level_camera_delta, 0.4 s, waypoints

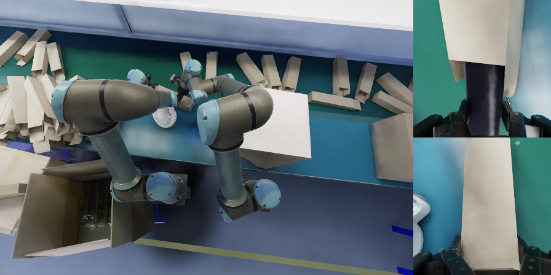R -167 942 592, -36 93 1, 41 15 90, 69. L -379 927 681, -18 86 47, -43 36 -83, 47. Camera 972, 1 94 34, 100 -1 0

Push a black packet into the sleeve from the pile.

R500500500500499501499 L504500498500500499459
